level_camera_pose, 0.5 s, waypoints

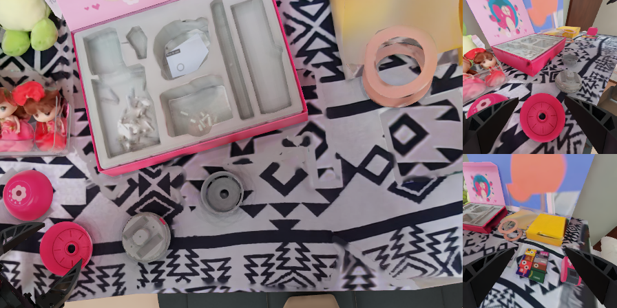R 374 696 146, -40 57 72, 88 2 47, 89. L -371 845 4, 56 53 64, 75 0 -66, 89. Camera 904, -13 98 16, 99 13 0
R594674287460557572588502547089 L407711251556553564575500434089

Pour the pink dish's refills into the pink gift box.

L405704248556553564575500434090
